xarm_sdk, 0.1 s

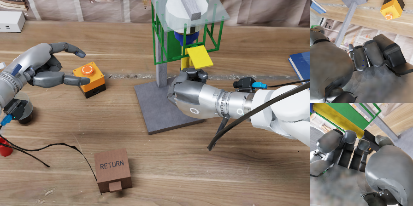R 565 -28 237, 95 22 -21, 22 -98 -2, 19, tips -45 -145 237, -46 -176 237, -11 -127 172, 11 -127 167, 23 -134 139. L 539 210 282, 22 -67 -71, 95 31 0, 67, tips -81 127 220, -82 209 221, -32 148 128, -13 150 125, 2 166 111. Camera -5 -6 892, 60 6 -80, 7 -100 -2
right.set_servo_cartesian([565.0, -27.8, 237.3, -173.7, -77.9, 6.4])
right.set_gripper_position(168)
right.move_thumb(-44.9, -145.4, 236.8)
right.move_index(-45.6, -175.8, 237.3)
right.move_middle(-10.8, -127.4, 172.4)
right.move_ring(10.7, -126.6, 166.6)
right.move_little(22.8, -134.1, 139.5)
left.set_servo_cartesian([539.4, 210.2, 282.0, -179.9, 44.9, 108.3])
left.set_gripper_position(608)
left.move_thumb(-81.4, 126.8, 220.3)
left.move_index(-81.9, 208.8, 220.6)
left.move_middle(-32.2, 148.4, 127.5)
left.move_ring(-12.8, 150.4, 125.1)
left.move_little(1.9, 165.9, 111.4)

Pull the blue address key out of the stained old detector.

right.set_servo_cartesian([560.3, -24.2, 238.5, -173.6, -78.0, -1.1])
right.set_gripper_position(0)
right.move_thumb(-45.2, -144.7, 237.0)
right.move_index(-45.5, -175.5, 237.3)
right.move_middle(-10.8, -127.4, 172.5)
right.move_ring(10.7, -126.6, 166.7)
left.set_servo_cartesian([539.5, 210.3, 282.0, -179.9, 44.8, 108.3])
left.set_gripper_position(636)
left.move_thumb(-81.1, 127.5, 220.4)
left.move_index(-81.6, 208.0, 220.7)
